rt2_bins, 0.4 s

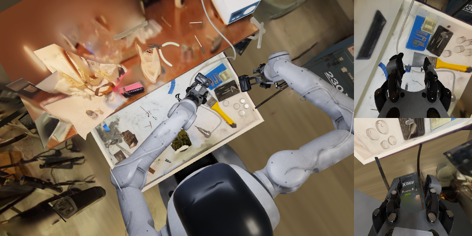R 294 -457 146, 0 0 -100, 96 -28 0, 60. L 388 -206 105, 29 -61 -74, -90 -43 0, 49. Camera 301 -20 1329, 2 -2 -100, -49 -87 0

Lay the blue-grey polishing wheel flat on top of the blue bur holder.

1 128 128 128 128 128 128 128 128 128 128 128 128 128 150
